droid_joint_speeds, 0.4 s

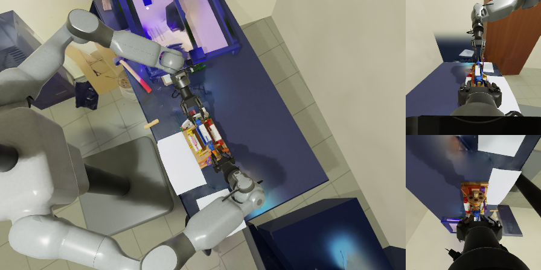R joints 26 51 -76 52 -127 -6 73, 588 -124 218, -8 70 -71, -99 -13 -2, 24. L joints -21 -51 80 -67 -67 -7 46, 575 32 188, 11 -87 -48, -99 -13 1, 47. Camera 461 -308 1344, 9 23 -97, 93 -36 0

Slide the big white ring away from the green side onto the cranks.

[0.04, 0.01, -0.07, -0.02, 0.06, -0.03, 0.01, 0.73, -0.05, 0.10, 0.00, -0.04, 0.00, 0.00, 0.08, 0.49]
